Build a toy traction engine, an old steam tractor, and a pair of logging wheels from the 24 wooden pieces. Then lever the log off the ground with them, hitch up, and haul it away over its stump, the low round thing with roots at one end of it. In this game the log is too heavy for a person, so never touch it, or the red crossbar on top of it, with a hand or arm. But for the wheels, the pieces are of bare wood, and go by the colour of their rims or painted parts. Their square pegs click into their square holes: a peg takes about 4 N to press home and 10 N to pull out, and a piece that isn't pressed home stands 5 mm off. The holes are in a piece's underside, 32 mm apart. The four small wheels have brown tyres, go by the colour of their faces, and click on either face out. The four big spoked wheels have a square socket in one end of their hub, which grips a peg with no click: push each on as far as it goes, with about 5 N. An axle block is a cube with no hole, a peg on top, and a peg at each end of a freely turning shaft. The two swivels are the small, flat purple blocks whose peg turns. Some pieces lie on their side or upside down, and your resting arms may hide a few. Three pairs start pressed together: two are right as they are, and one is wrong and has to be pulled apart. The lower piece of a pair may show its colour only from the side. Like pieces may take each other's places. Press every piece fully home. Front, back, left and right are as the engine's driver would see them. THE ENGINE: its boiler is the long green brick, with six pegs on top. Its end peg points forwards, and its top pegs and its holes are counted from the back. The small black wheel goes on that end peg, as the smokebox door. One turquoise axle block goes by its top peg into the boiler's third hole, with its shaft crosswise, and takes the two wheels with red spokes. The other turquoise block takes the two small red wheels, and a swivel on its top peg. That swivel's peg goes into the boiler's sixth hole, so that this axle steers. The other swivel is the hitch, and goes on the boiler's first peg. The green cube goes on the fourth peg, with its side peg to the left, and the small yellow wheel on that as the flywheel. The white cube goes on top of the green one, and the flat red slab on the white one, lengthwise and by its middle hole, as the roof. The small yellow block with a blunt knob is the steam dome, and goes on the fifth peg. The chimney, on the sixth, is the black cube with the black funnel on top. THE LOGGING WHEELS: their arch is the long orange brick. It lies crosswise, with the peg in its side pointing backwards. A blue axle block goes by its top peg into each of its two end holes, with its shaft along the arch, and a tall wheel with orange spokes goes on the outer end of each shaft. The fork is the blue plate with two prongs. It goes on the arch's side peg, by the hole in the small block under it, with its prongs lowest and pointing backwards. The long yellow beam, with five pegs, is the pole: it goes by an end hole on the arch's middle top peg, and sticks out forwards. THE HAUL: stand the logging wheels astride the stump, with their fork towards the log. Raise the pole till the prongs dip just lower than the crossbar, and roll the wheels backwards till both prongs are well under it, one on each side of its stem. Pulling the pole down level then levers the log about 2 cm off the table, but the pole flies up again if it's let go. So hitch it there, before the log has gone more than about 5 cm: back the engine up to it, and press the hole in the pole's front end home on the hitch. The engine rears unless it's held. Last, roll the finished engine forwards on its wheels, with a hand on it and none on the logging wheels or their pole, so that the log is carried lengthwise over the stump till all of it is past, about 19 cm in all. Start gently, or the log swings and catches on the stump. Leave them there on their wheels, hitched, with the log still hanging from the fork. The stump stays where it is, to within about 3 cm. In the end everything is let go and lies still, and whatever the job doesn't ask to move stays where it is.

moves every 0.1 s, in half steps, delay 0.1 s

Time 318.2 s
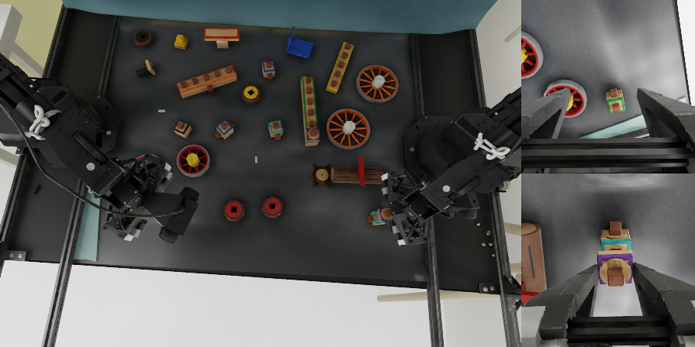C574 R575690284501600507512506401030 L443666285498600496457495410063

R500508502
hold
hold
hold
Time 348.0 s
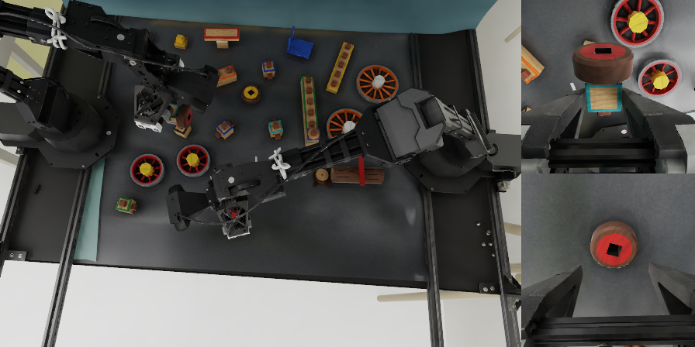C574 R488692287500600494477506597063 L449664335499600495474495403031

R498492500
hold
hold
hold
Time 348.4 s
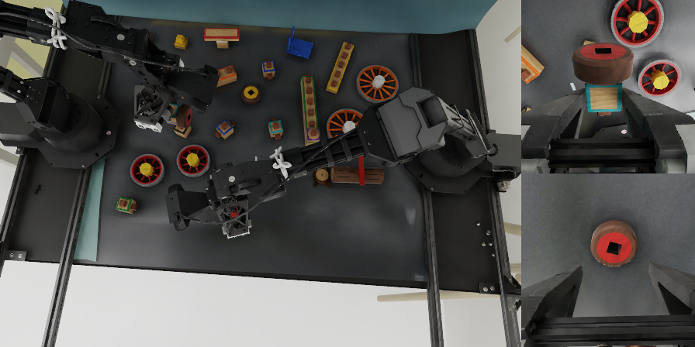C574 R488692287500600494477506597063 L449664335499600495474495403031

hold
R498520498498492500500
R496542498500484498500
R498558500500488498500
R502570502502494496500
R504566504502498494500
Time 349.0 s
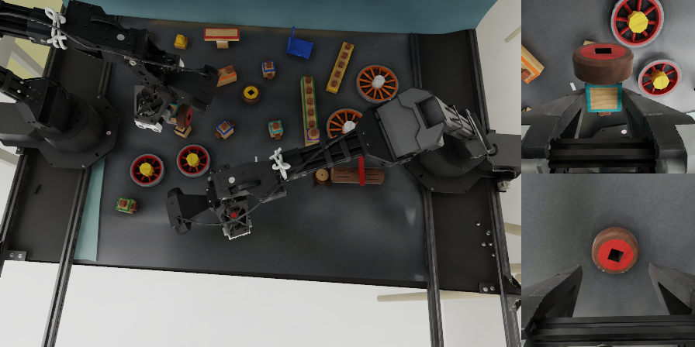C574 R487695286498600493471506595063 L449664335499600495474495403031

R506558504502500494500
R506546504502500494500
R508542504502500494500
R506534504
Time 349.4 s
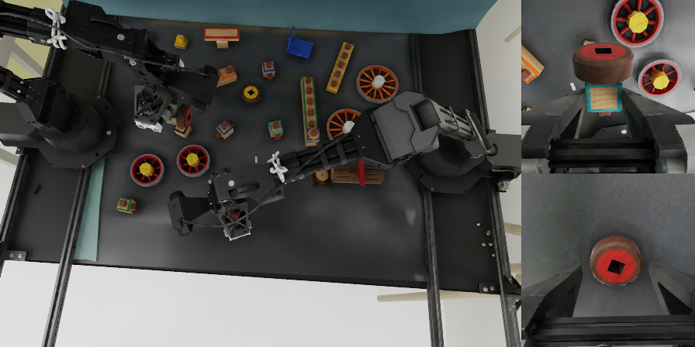C574 R487699286498600493471506595063 L449664335499600495474495403031

R506530504
R506530504502500494460
R506530504502500494460
R506522502502500496460
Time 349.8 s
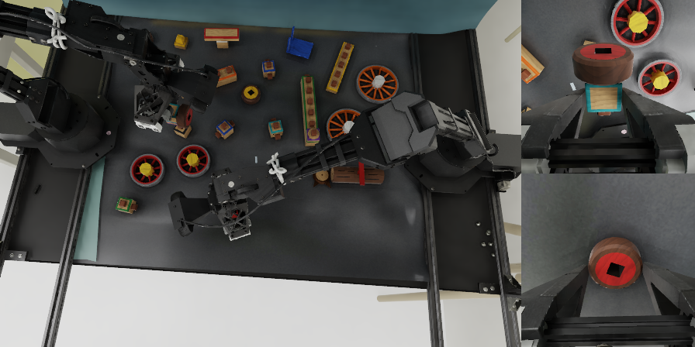C574 R487700286499600493471506595051 L449664335499600495474495403031

R504522504502500496460
R504522500502500496460
R504522502
R504520502
R502518502
R500514500500500498490
R502490502
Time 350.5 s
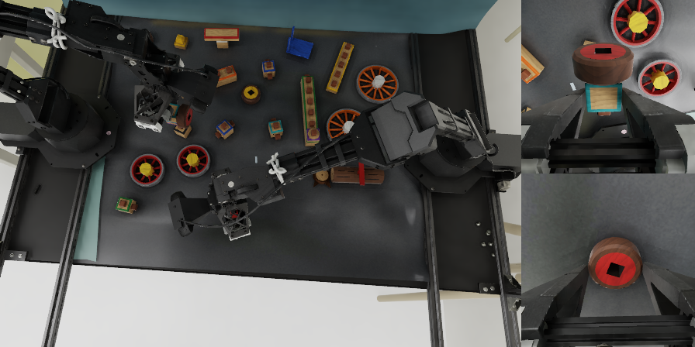C574 R487700286499600493471507595051 L449664335499600495474495403031

R506466502
R524430509
R539394512
R565378519 L506496498500518500490
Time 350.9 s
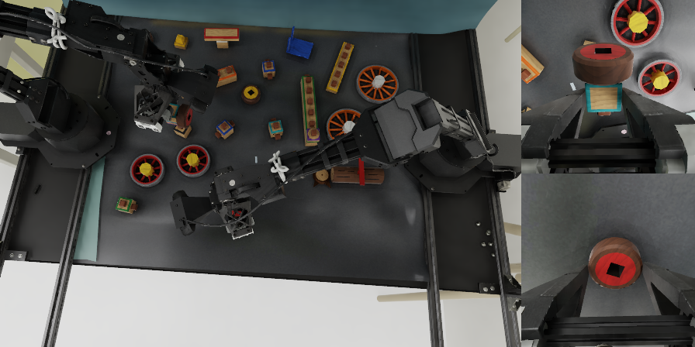C574 R491693287502600494471507595051 L449664335499600495474495403031

R589384526 L512494493500536500490
R609402529 L524488489502560498490
R618416533 L531482485502574498490
R624434535 L535480482502582498490
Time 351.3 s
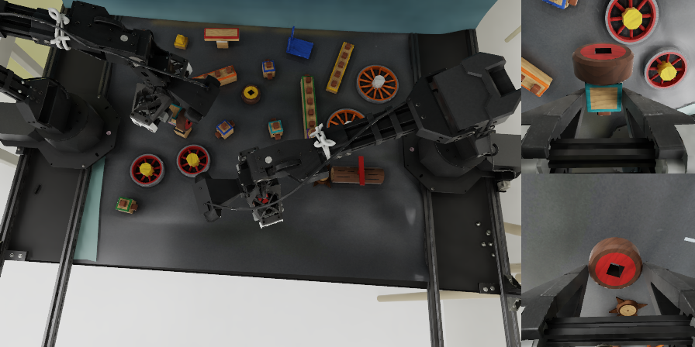C574 R509675292501600493471507595051 L452663335497600496445495417031

R630448536 L537480482502584498490
R628464534 L535480480502584498490
R626476534 L533482481502584500490
R599490528 L533480479502584498490
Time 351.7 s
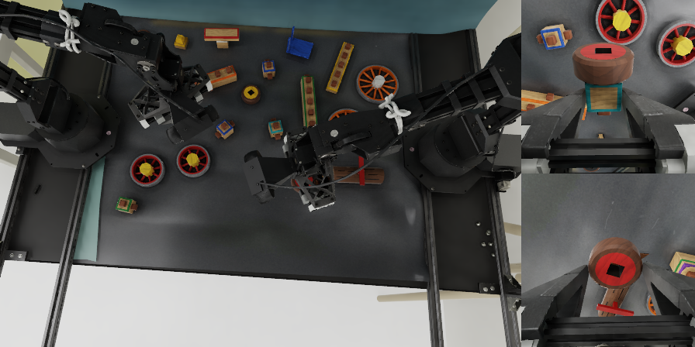C574 R531667298500600493471507595051 L460660334495600499410495457031

R577498521 L535480480502584498490
R518520499494496510490 L533482477502584498490
R471540481489492523490 L533482477502584500490
R422558463482490545490 L531482477502584500490
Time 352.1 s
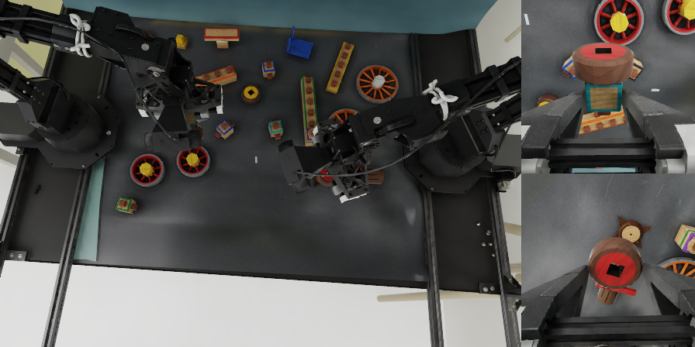C574 R537668299492599490468507594051 L468658330496600502401495510031

R394566453477488561490 L531482475500584500490
R384562455475490569490 L529484475500582498490
R386550461477494575490 L529482475500582498490
R395528487485502579490 L529482473502584498490
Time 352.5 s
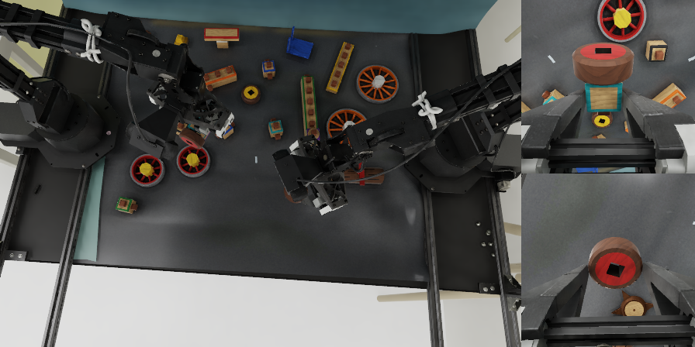C574 R517675291454585474458505591051 L475656325497600504420495560031

R404514510492510580490 L527482471502584500490
R425494527498514580490 L527484471502584500490
R442480539504514582490 L525484471502584500490
R467466560511522578490 L525484471502582500490
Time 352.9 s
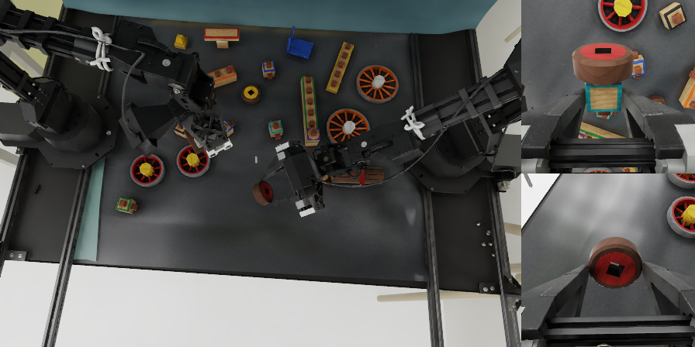C574 R502673293417550475465488593051 L480654318499600506463494593031

R483456577517528575490 L523484473502580500490
R508438580521530569490 L517488479500562500490
R523424577523530563490 L513488483500546500490
R522432555516520539490 L508490490500524498490
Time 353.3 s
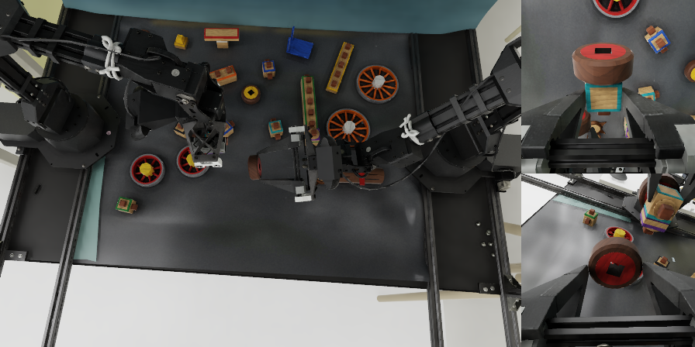C574 R501660306401510494491466593051 L484653312501600507503493600031

R515440531509512522490 L504492494500510498490
R509468516502506508490 L502492498
R504492510 L500492498
R502508506 L502492500
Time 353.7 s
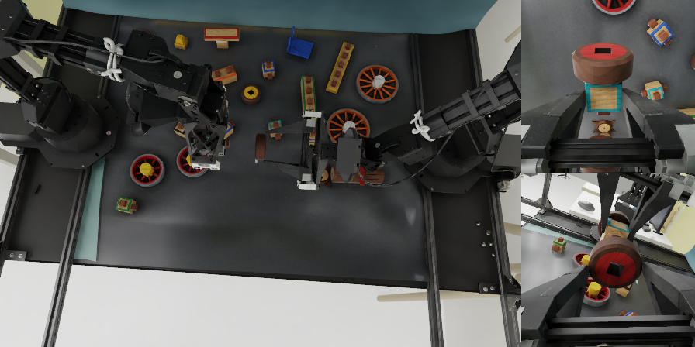C574 R502651310400500499499462593051 L484653311501600507507493600031

R500510504 L502492500
R500508502 L500492500
R500508504 L498494500
R500510504 L500496500
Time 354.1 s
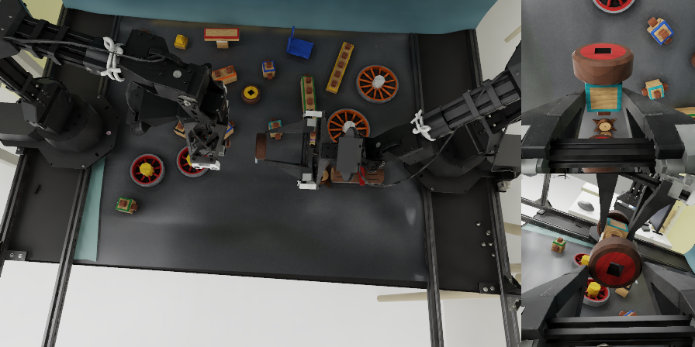C574 R502651310400500499499462593051 L484653311501600507507493599031

R500508504 L500496500
R498508502 L500496500
R498508500
R500506500 L498496500
hold
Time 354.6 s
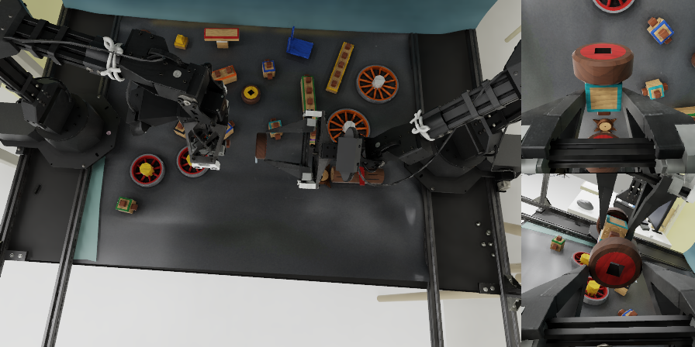C574 R502652310400500499499462592051 L484653311502600507507493599031

hold
hold
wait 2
R466498503498498504490
R432498507498494508490
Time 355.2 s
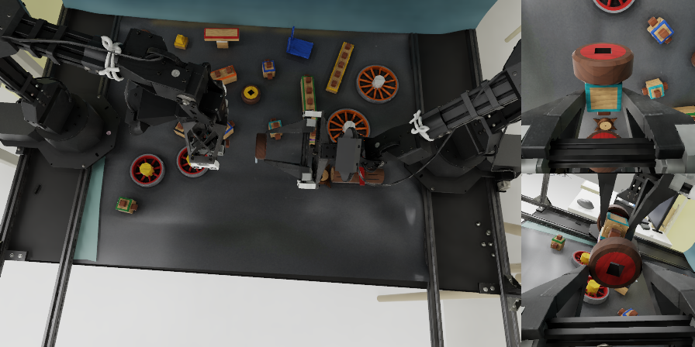C574 R501653310400501499498462593051 L484652311502600507508493599031

R432492509498496508490
R452488506500498506490
R470488497
R474488495
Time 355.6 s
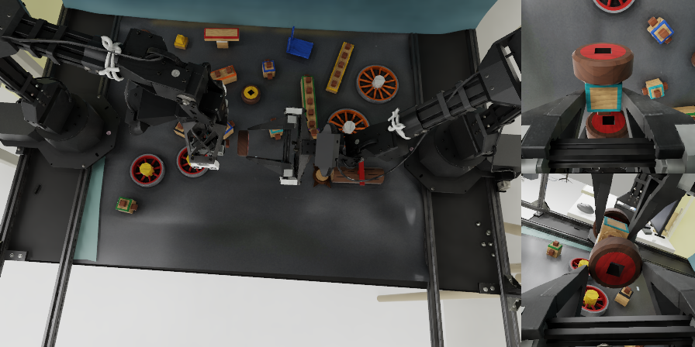C574 R493653312400498497498462593051 L484652311502600507508493599031

R484488497
R490488496
R492488498
R494490498
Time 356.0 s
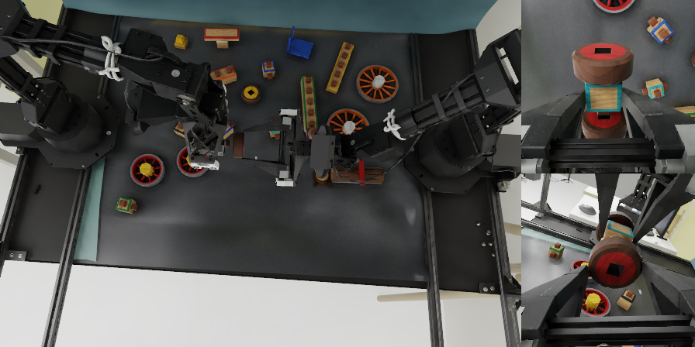C574 R491654311400498497498462592051 L484652311502600507508493599031

R494490498
R494488498
R496490500
R496490500
R498494500
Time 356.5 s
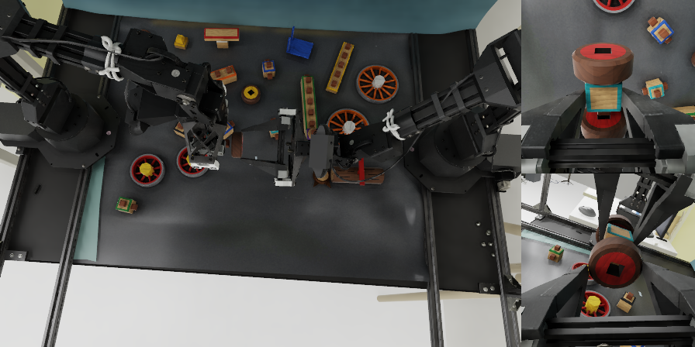C574 R490653311400497497498462593051 L484652311502600507508493599031

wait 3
R500498502
R498500502
R496498500
R494500500
R494500500
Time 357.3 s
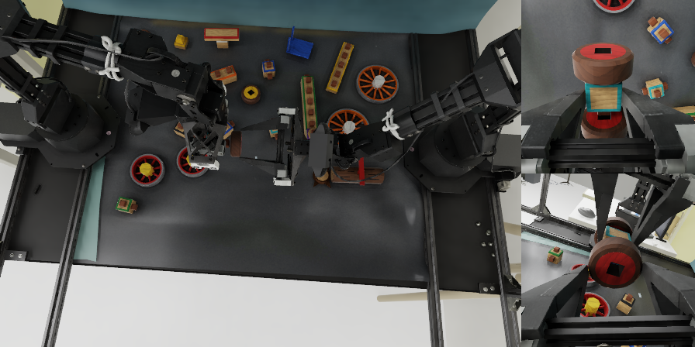C574 R490652311400497497498463593051 L484652311502600507508493599031

R496504500
R494506500
R494508500
R494510500
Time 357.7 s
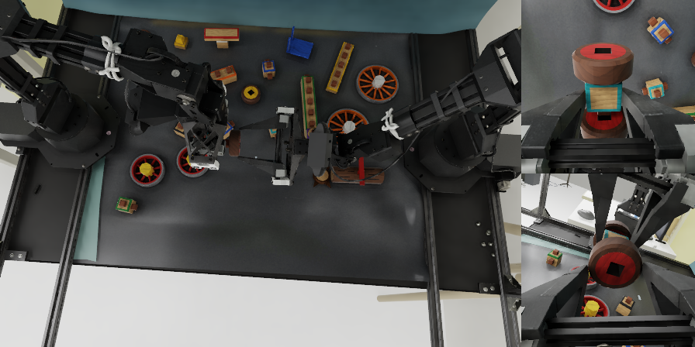C574 R489651311400496497498463593051 L484652311502600507508493599031

R494508500
R492508500
R490508500
R490506500
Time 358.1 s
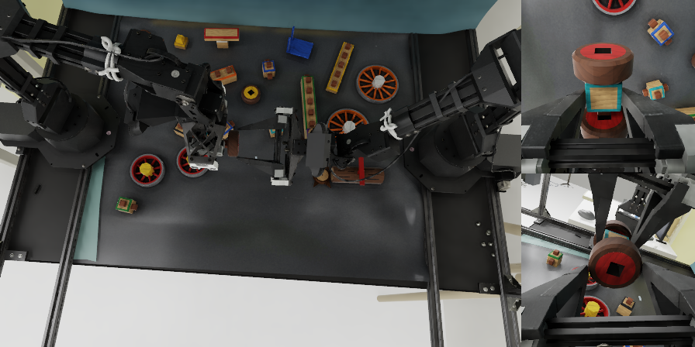C574 R489651311400496496498463593051 L483652310501600507508493599031

R492508502
R494508502 L506500502
R494506502 L506500502
R494506504 L506500502
R496504504 L506500502
R496506504 L506498502
R496508504 L508498504
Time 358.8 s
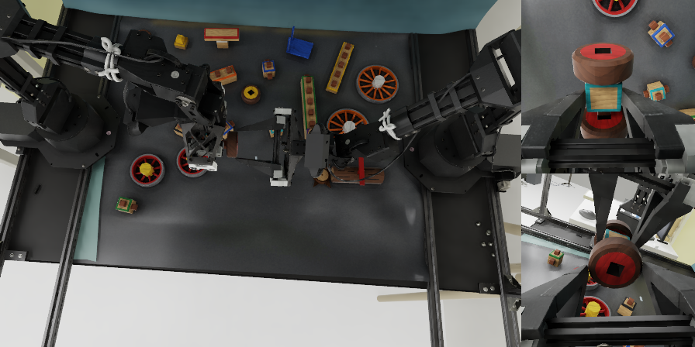C574 R488651311400497496498462593051 L483652310500600507508493599031

R496508504 L506500502
R496504504 L506498502
R496504504 L506498502
R496502504 L508498504
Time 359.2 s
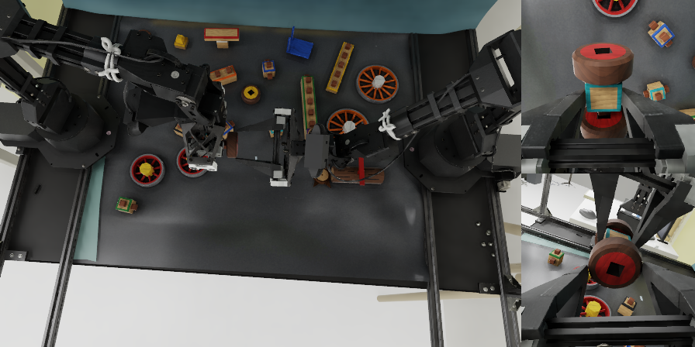C574 R488652311400497496498462593051 L483652310500600507508493599031

R494502504 L506500504
R496504504 L508498504
R496504504 L506500502
R496502504 L506498502
R496502504 L506500502
R496502504 L508498504
R496504504 L506498502
R496502504 L506498504
R496502504 L506500504
R496504502 L508498504
R496502504 L506498504
R496502504 L506500502
R496504504 L506498502
R496502504 L506498502
R496502504 L506500504
R496502504 L506498502
R512500501 L508498504
R528498499 L506500504
R524500501 L506500504
R514502501
R522518501
R538532504500502500490
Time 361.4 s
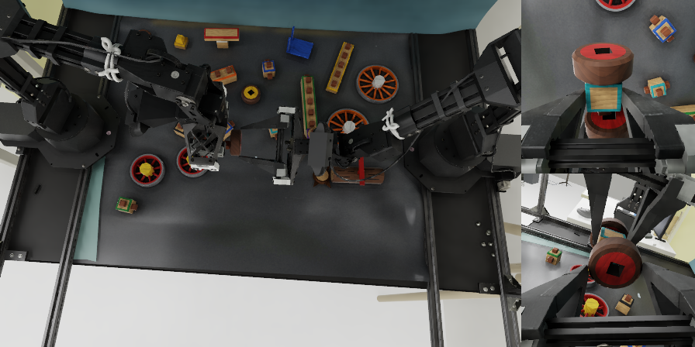C574 R491652312400496497499463593051 L484652310502600506508493599031

R544540502
R544540502
R532532497
R520524493
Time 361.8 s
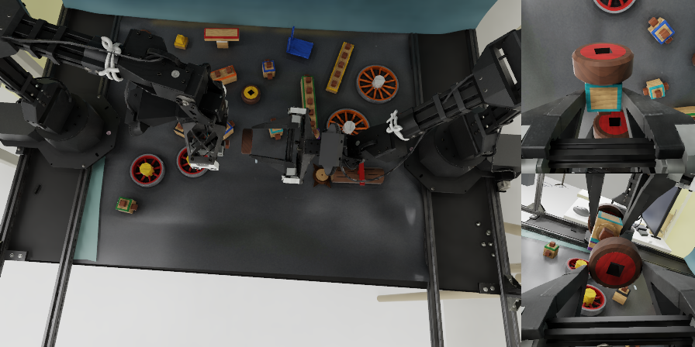C574 R496656314400495500501463593051 L484652311502600507508493599031

R510518492
R510516490
R510514490
R510518490
